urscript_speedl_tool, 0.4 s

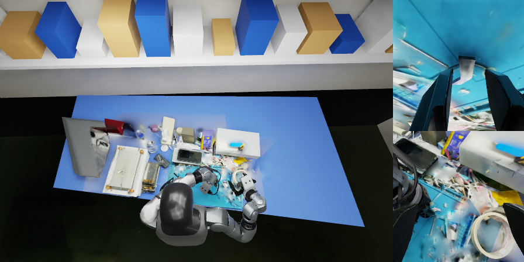R 227 953 161, -37 57 73, 90 5 42, 82. L 119 1140 189, 13 98 15, -78 1 62, 30. Camera 1157, 2 91 41, 100 -2 0

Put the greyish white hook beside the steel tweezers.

speedl(in_tool([0.000, 0.000, 0.000, 0.00, 0.00, 0.00]), a=5) # right
rq_move(0) # right
speedl(in_tool([0.002, 0.001, 0.009, 0.00, 0.00, 0.00]), a=5) # left
rq_move(173) # left
